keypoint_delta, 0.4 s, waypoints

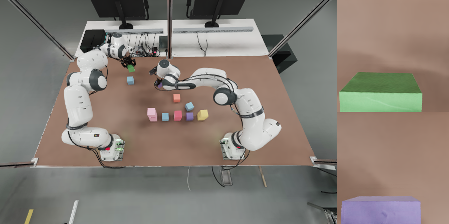R -88 939 662, -18 96 20, 71 -2 70, 54. L -397 942 859, -2 100 0, 96 2 28, 54. Camera 1031, 0 93 36, 100 0 0

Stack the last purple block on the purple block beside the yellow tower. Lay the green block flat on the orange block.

R504462495532501521475503466 L502461491464498487542500510
